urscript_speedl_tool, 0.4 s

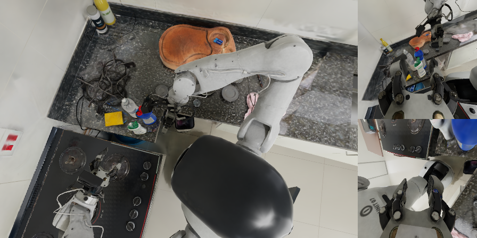R -62 782 127, -36 75 -55, 9 62 78, 54. L -239 675 8, 47 7 88, 85 25 -47, 54. Camera 1010, 0 98 20, 100 0 0

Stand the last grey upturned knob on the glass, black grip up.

speedl(in_tool([-0.190, 0.414, 0.012, -1.04, -0.31, 0.32]), a=5) # right
rq_move(138) # right
speedl(in_tool([0.000, 0.000, 0.000, 0.00, 0.00, 0.00]), a=5) # left
rq_move(139) # left
